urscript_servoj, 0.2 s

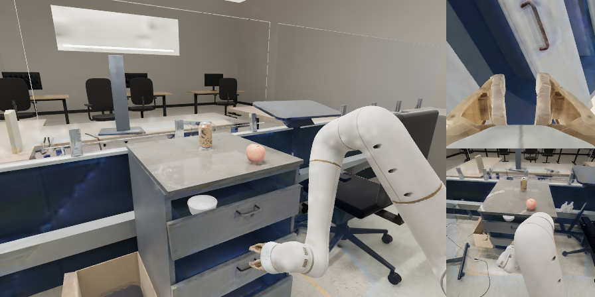R joints 29 35 42 130 -101 74 -93, 584 61 -295, 82 -10 -56, -45 49 -75, 37. Camera 51 634 350, 75 -60 -28, -62 -78 1
servoj([0.5094, 0.6183, 0.7250, 2.2654, -1.7636, 1.2831, -1.6280])
rq_move(203)

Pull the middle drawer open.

servoj([0.5200, 0.6412, 0.7114, 2.2819, -1.7798, 1.2908, -1.6498])
rq_move(202)
